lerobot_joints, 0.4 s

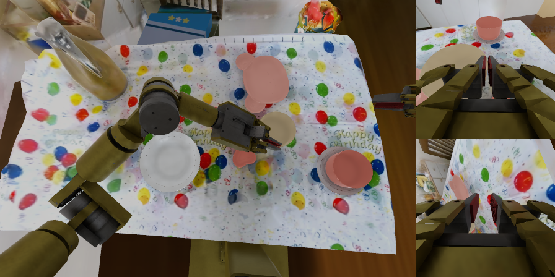R joints -65 64 -104 111 59 -89 -118, 536 -319 128, 33 58 -74, -35 -65 -67, 20. L joints -121 -90 138 -92 -62 73 45, 410 -43 93, -14 -79 -59, -99 17 0, 4. Camera 292 105 621, 24 8 -97, 6 -100 -7
{"right_j1.pos": -65.1, "right_j2.pos": 63.7, "right_j3.pos": -104.4, "right_j4.pos": 111.2, "right_j5.pos": 59.3, "right_j6.pos": -89.0, "right_j7.pos": -118.0, "right_grip.pos": 24, "left_j1.pos": -121.0, "left_j2.pos": -89.8, "left_j3.pos": 138.0, "left_j4.pos": -92.0, "left_j5.pos": -62.2, "left_j6.pos": 72.9, "left_j7.pos": 44.9, "left_grip.pos": 5}

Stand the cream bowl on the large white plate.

{"right_j1.pos": -65.3, "right_j2.pos": 63.8, "right_j3.pos": -104.3, "right_j4.pos": 111.0, "right_j5.pos": 59.6, "right_j6.pos": -88.9, "right_j7.pos": -118.7, "right_grip.pos": 27, "left_j1.pos": -120.9, "left_j2.pos": -82.4, "left_j3.pos": 133.9, "left_j4.pos": -100.6, "left_j5.pos": -69.0, "left_j6.pos": 79.1, "left_j7.pos": 44.8, "left_grip.pos": 0}
